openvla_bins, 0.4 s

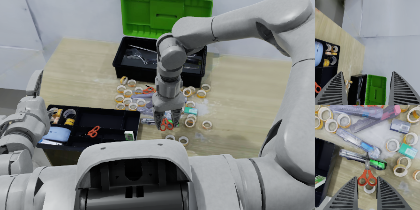R 32 70 1065, -1 66 76, 98 -15 14, 48. L -325 -35 857, -10 -47 88, -5 -88 -48, 119. Camera 903, 0 -65 -76

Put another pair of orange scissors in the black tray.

77 116 104 129 76 68 95 128 128 128 128 128 128 253
